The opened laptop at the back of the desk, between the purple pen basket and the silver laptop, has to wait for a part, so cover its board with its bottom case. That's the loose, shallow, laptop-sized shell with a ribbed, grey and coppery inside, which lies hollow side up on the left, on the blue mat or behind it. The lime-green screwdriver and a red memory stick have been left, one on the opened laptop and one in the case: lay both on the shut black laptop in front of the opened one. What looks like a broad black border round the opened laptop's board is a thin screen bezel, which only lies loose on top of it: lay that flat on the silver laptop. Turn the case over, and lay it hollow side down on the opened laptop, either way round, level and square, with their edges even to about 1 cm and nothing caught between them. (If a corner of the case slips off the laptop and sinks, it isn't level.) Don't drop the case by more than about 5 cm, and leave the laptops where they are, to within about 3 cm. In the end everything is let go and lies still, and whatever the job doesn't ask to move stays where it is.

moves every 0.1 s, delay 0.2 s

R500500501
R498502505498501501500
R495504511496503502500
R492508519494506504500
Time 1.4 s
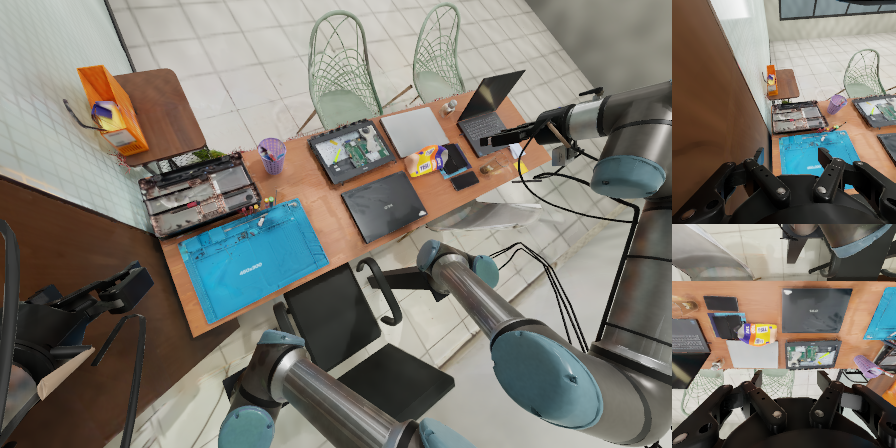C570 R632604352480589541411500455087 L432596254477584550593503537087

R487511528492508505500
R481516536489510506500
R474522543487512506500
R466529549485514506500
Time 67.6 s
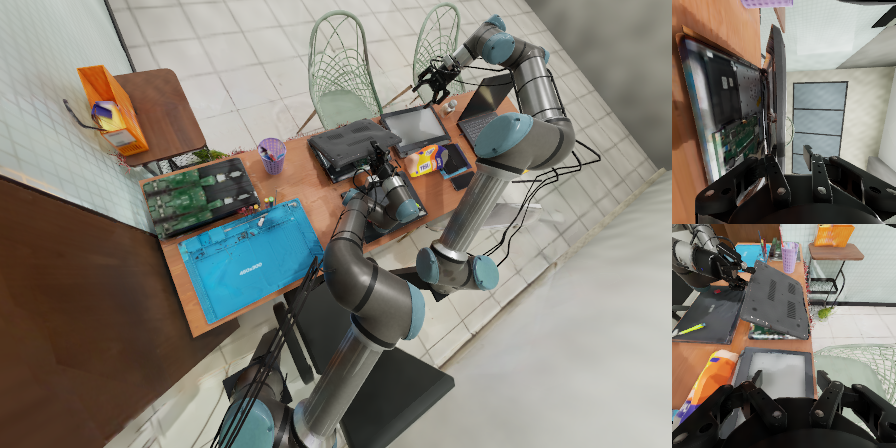C570 R624663444456586476451499587087 L571669383472521594490402519046

L504517495495500496500
L503517495495500496500
L503518496494500496500
L502517496494500496500
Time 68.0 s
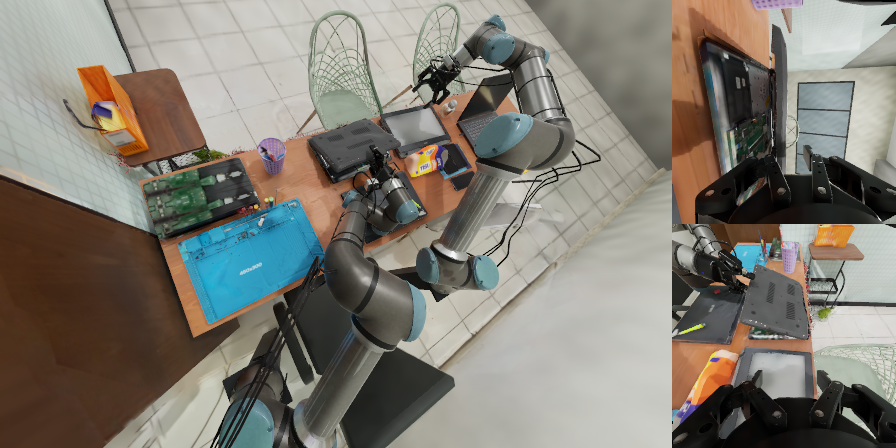C570 R624663444456586476451499587087 L572674381473526593488403523046

L502517497495500496500
L502516497495500497500
L501513498496500497500
L501511499496500497500
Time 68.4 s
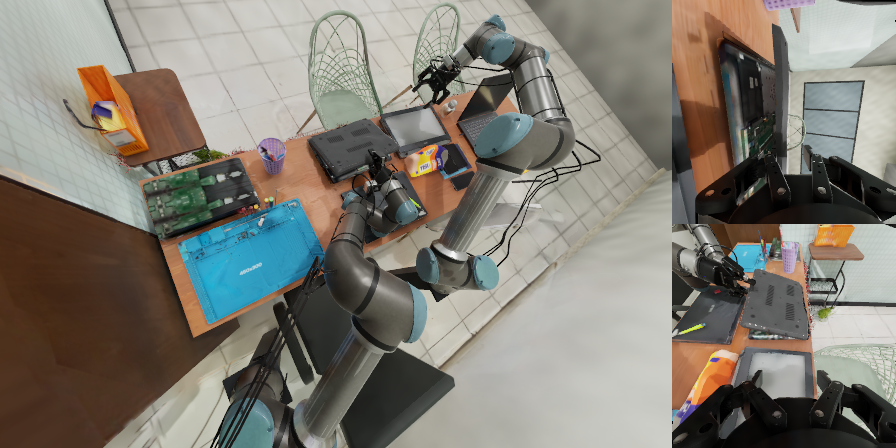C570 R624663444456586476451499587087 L573680380474531591485405528046

L500510499496500497500
L500509499496500497500
L500508499496499497500
L500507500497499498500
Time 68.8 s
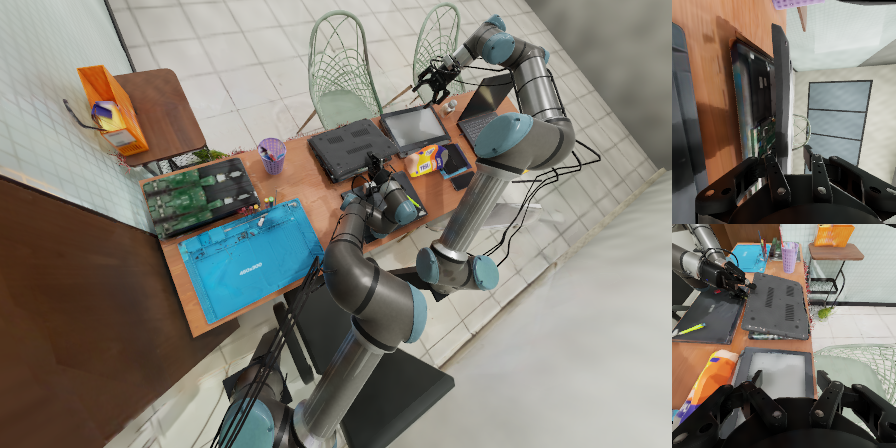C570 R624663444456586476451499587087 L573683379474535590483407531046

L500506500497499498500
L500506500497500498500
L500505500498500498500
L500504500498500498500
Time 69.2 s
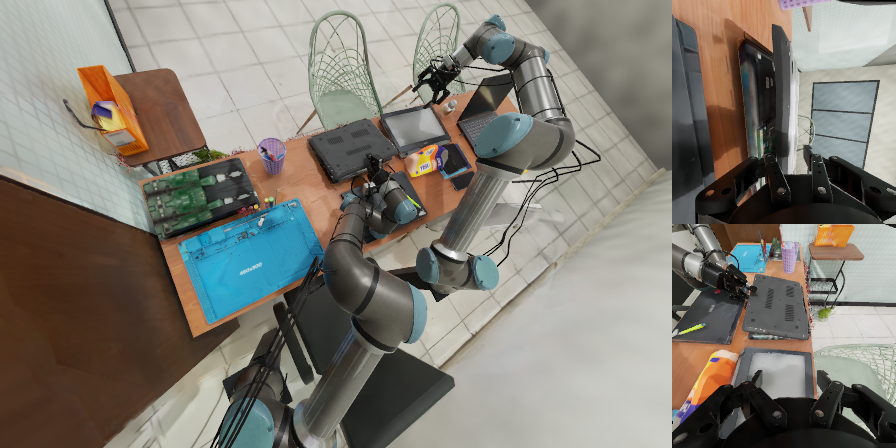C570 R624663444456586476451499587087 L573686379475538589481408534046

L500503500
L500502500498500498500
L500502500
L500501500
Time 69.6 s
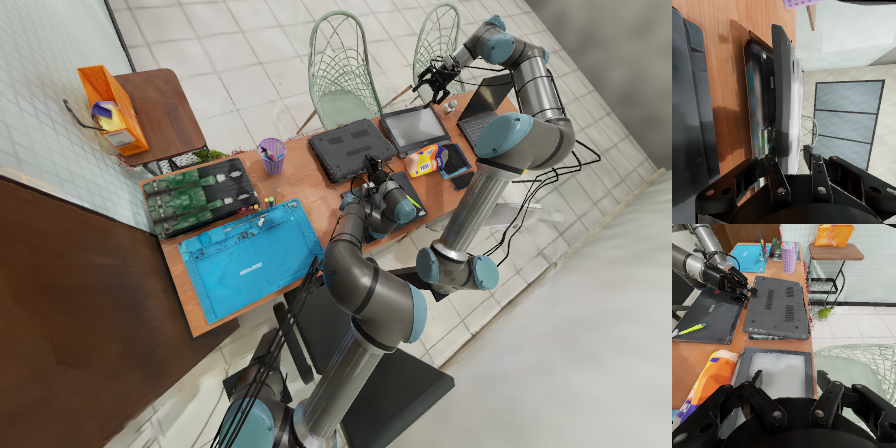C570 R624663444456586476451499587087 L573688379475540588480409536046

L500501500498500498500
L500501500
hold
L500500500498500499500
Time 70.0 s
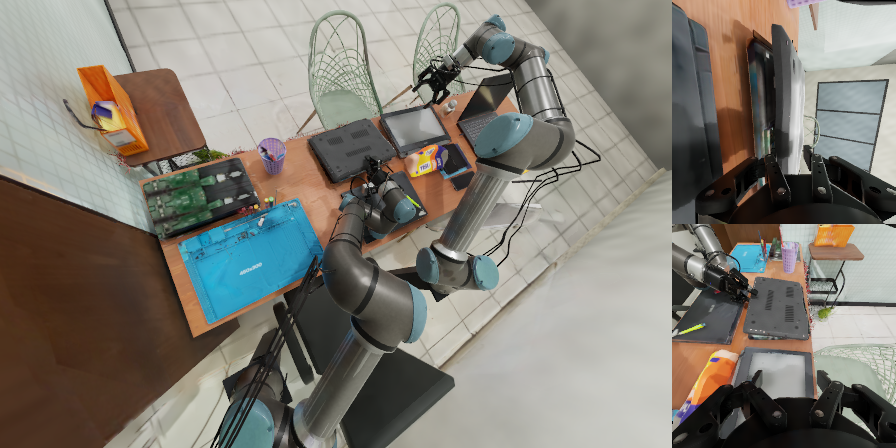C570 R624663444456586476451499587087 L573689379476542588480409537046

L500500500
L500501500498500499500
L500501500
L500501501
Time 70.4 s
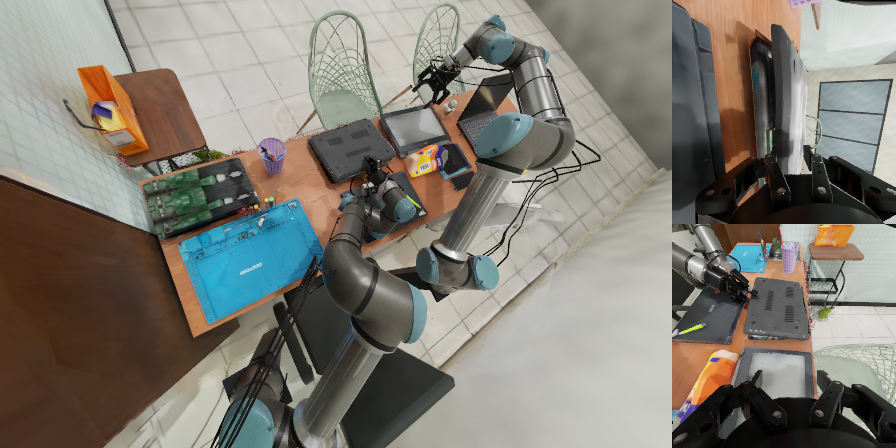C570 R624663444456586476451499587087 L573690379476543587479410539046

L500500501499500498500
hold
hold
L499498500
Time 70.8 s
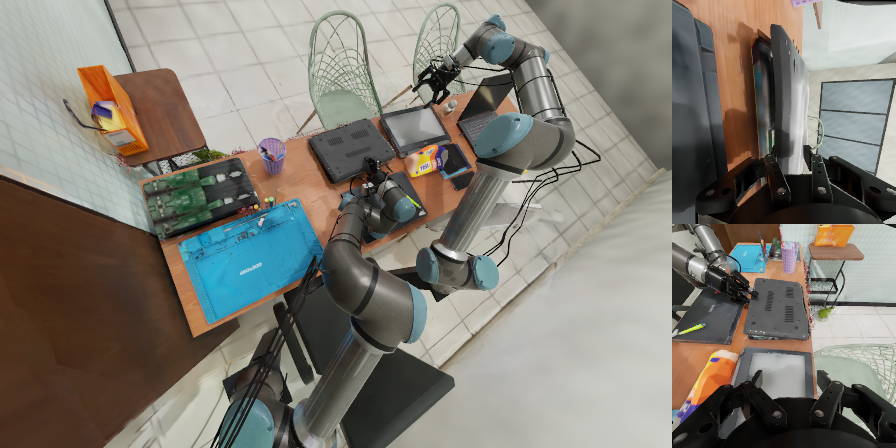C570 R624663444456586476451499587087 L573691379476545586479411540046

L499497500
L499497500
L500497500
hold
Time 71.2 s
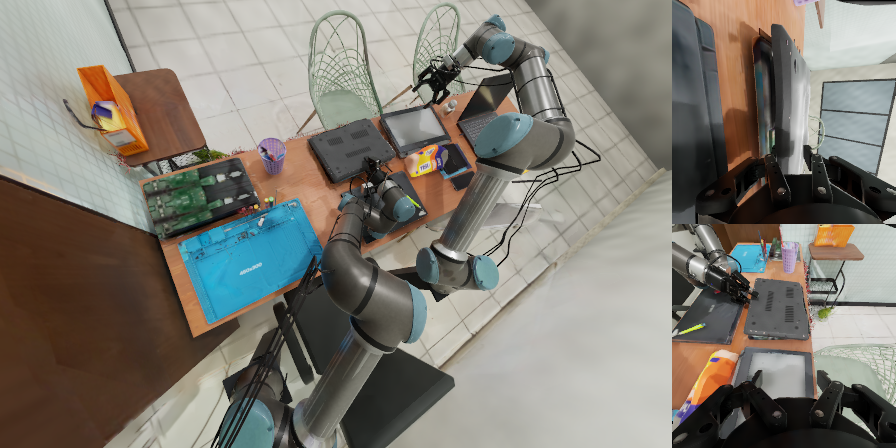C570 R624663444456586476451499587087 L573691379477545586478411541046

hold
hold
hold
hold
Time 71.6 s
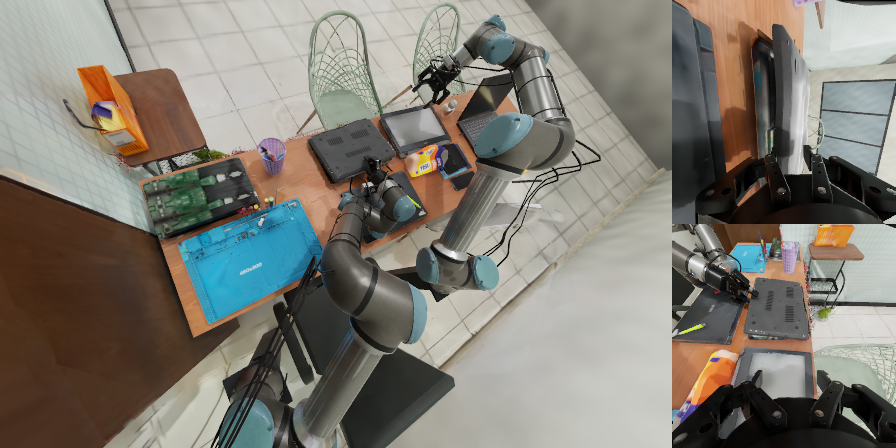C570 R624663444456586476451499587087 L573691379477545586477411540046

L500501501
L499501502
L499501503
L498501503
L498502504
L497503504
L498503503
L498503503
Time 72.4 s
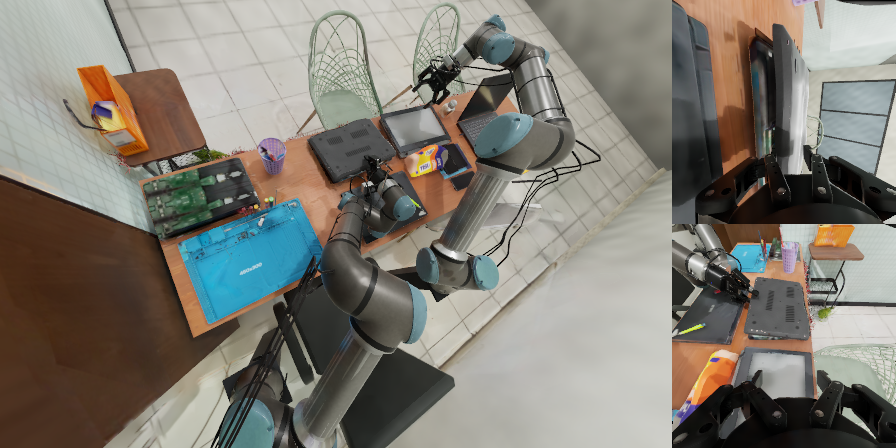C570 R624663444456586476451499587087 L573690380477545586477411540046

L498503502
L499503501
L499503501
L499503500
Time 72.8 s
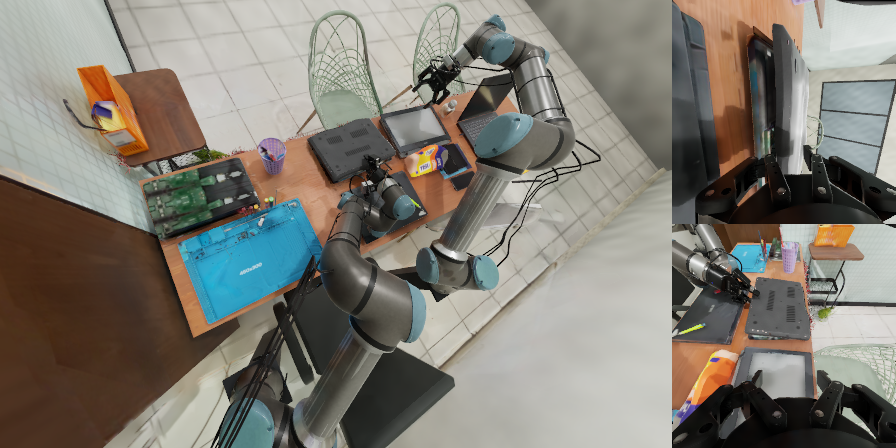C570 R624663444456586476451499587087 L572690380477545586477411540046

L499503500
L500502500
hold
hold
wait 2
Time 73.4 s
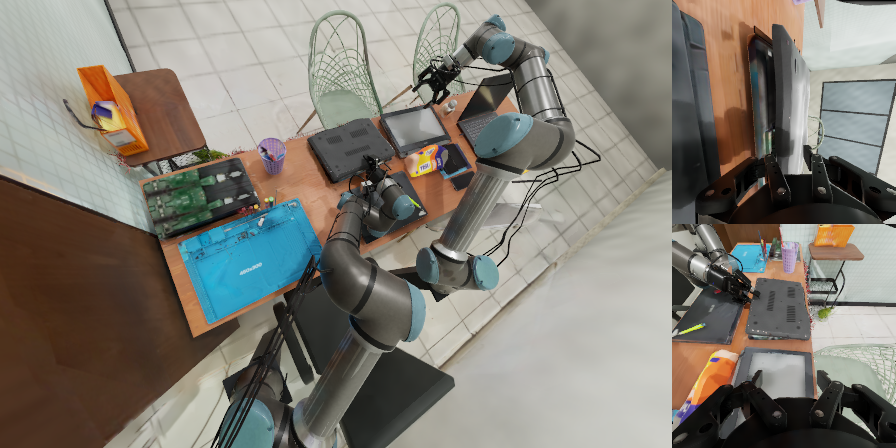C570 R624663444456586476451499587087 L572691380477545586477411541046

hold
L500499499500500500540
L500499499500500500540
L500498498500500500540
L501498497500500500540
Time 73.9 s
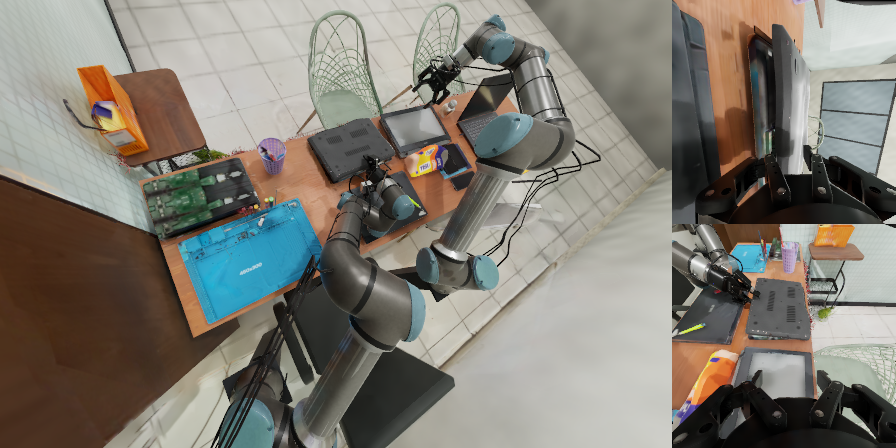C570 R624663444456586476451499587087 L572691380477545586477411541046

L501498496497500498533
L501497496493500496519
L501498494486500492505
L500495492481499489500
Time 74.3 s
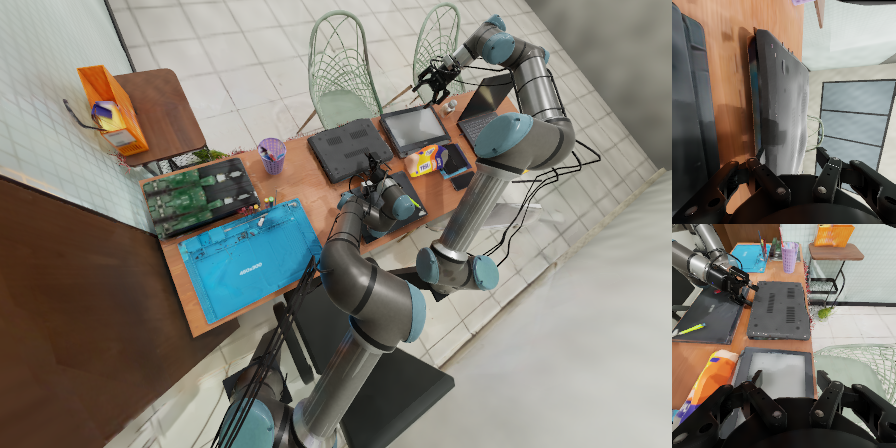C570 R624663444456586476451499587087 L572691380477546586477412541084

L500492489479499488500
L501488485480499488500
L501485483481499489500
L501485483484500491500
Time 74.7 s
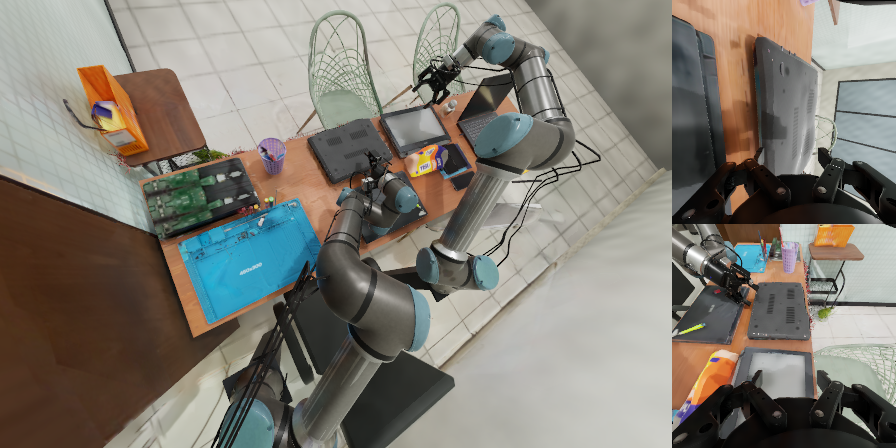C570 R624663444456586476451499587087 L573690378481559579471420553087

L502484483489500493500
L502483483493500496500
L502482483496500497500
L503481483
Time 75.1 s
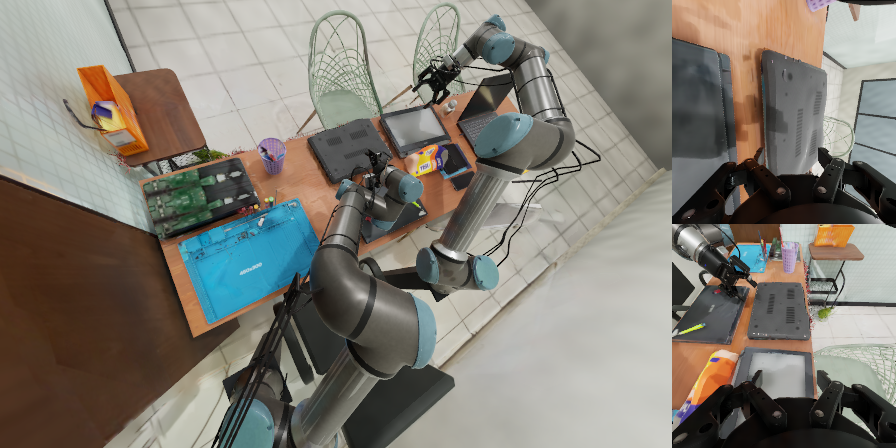C570 R624663444456586476451499587087 L573687374485570570466430563087

L503481483
L504481482
L503485486
L502489490
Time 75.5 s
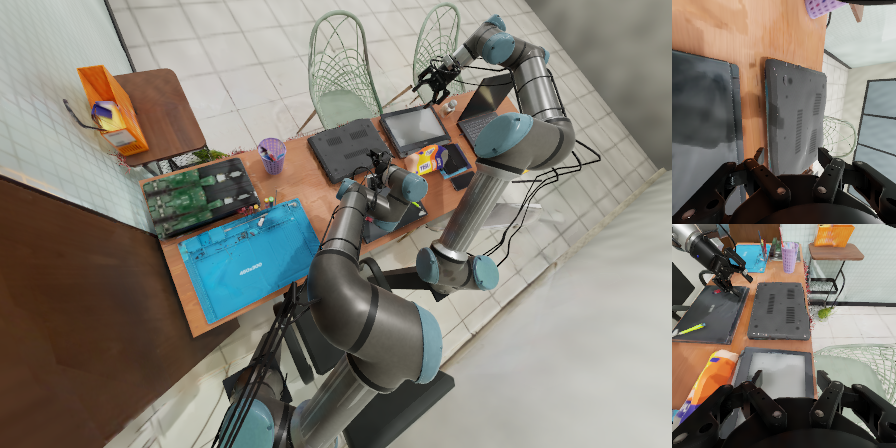C570 R624663444456586476451499587087 L574683371487572568464433565087

L501493494
L500496497
L500498499
hold
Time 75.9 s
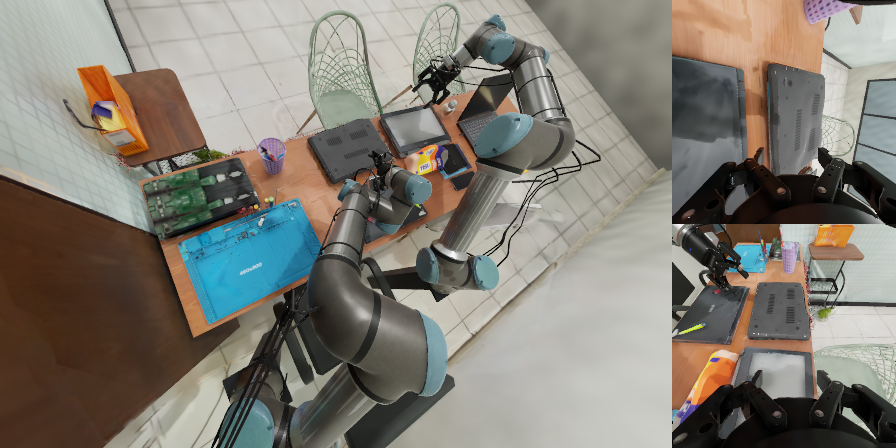C570 R624663444456586476451499587087 L574680368487572568464433565087

hold
hold
hold
hold
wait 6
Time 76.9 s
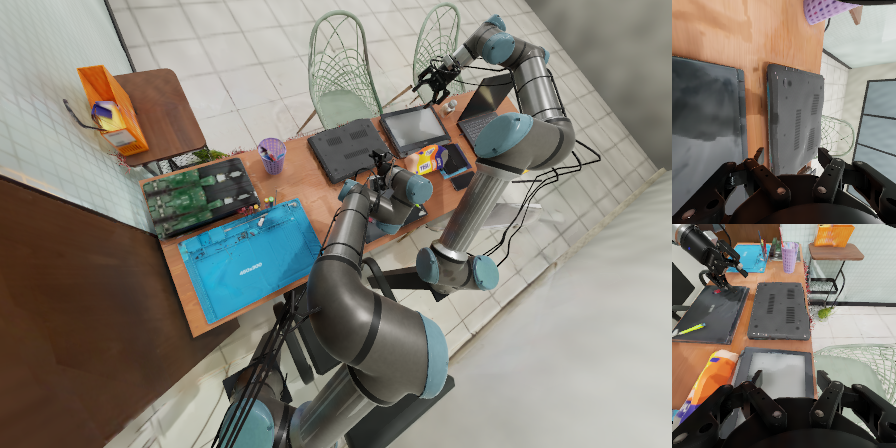C570 R624663444456586476451499587087 L575680368487572568464433565087

hold
hold
hold
hold
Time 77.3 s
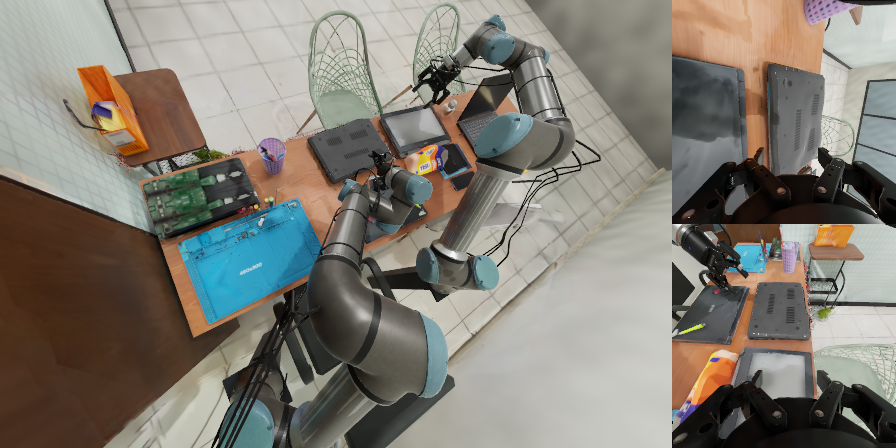C570 R624663444456586476451499587087 L574680368487572568464433565087

done
